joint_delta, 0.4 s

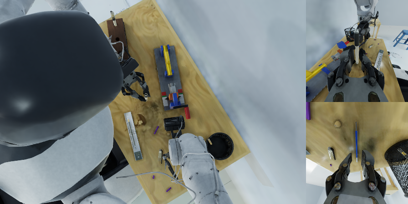R joints 0 -45 -46 -109 -22 10 47, 257 -219 12, -1 0 -100, 93 -37 0, 28. L joints 39 -52 28 -84 48 6 52, 246 3 115, 26 -97 -1, -97 -26 0, 10. Camera 155 -197 1359, 8 14 -99, 86 -51 0

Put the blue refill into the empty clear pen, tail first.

R498500500501495507493472 L500500500500500500500490
